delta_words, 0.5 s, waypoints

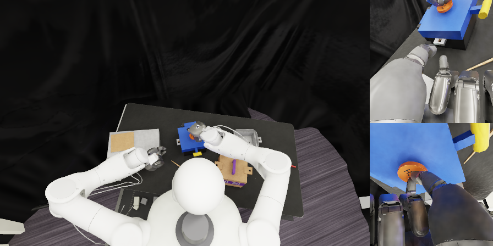R 48 1105 521, -8 98 16, 44 18 -88, 0, tips -34 -96 194, -35 -100 193, -23 -72 106, -6 -78 95, 15 -80 89. L -114 1074 416, 78 24 58, 0 93 -38, 15, tips -42 86 196, -40 110 196, -18 76 104, 0 81 93, 21 83 87. Camera 1243, 0 88 48, 100 0 0

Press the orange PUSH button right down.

R down 8 near 1 tipaway 0i500500500 L right 0 tipaway 0 open 2t500501500i500499500l500500500
